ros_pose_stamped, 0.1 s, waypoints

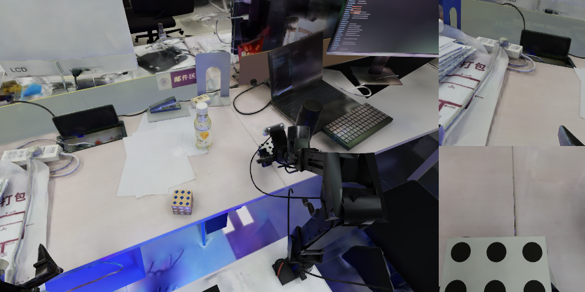R 342 -413 65, 73 -2 -68, -4 -100 -1, 56. L 242 314 157, 99 3 -13, 5 -99 15, 88. Camera -109 -6 750, 60 -28 -75, -41 -91 1
right_pose: {position: {x: 0.3425, y: -0.4130, z: 0.0654}, orientation: {x: 0.917, y: -0.019, z: 0.399, w: 0.005}}
right_gripper: {position: 0.0564}
left_pose: {position: {x: 0.2421, y: 0.3143, z: 0.1573}, orientation: {x: 0.750, y: 0.068, z: 0.657, w: 0.040}}
left_gripper: {position: 0.0878}

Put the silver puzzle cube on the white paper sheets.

right_pose: {position: {x: 0.3420, y: -0.4127, z: 0.0728}, orientation: {x: 0.920, y: -0.016, z: 0.392, w: 0.001}}
right_gripper: {position: 0.0155}
